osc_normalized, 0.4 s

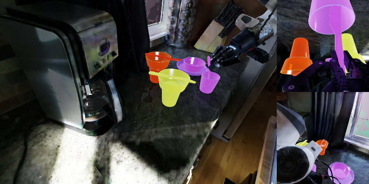R 403 -78 140, 48 54 -69, -73 69 3, 17. Camera 258 540 422, 52 -60 -61, -75 -67 2

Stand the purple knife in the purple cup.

[-0.001, -0.001, -0.003, -0.002, -0.001, 0.005, 1.00]
